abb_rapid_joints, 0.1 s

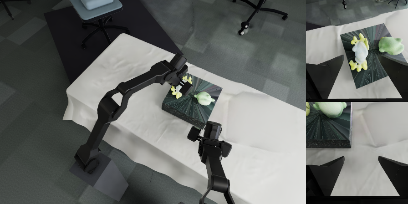R joints 15 92 44 -5 9 12, 374 -178 99, 62 0 -79, 0 -100 0, 86. L joints -19 129 114 -40 -1 0, 546 69 172, 55 -18 -82, -31 -95 0, 85. Camera -52 -110 996, 45 25 -86, 49 -87 0
T_ROB_R: MoveAbsJ [15.5,91.5,43.9,-5.0,9.3,11.9], vmax, fine, tool0;
T_ROB_R: g_MoveTo 86.0;
T_ROB_L: MoveAbsJ [-18.6,128.8,114.2,-40.1,-0.5,-0.5], vmax, fine, tool0;
T_ROB_L: g_MoveTo 85.1;

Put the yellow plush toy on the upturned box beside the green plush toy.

T_ROB_L: MoveAbsJ [-18.5,127.5,115.6,-42.8,-0.2,-0.4], vmax, fine, tool0;
T_ROB_L: g_MoveTo 86.0;
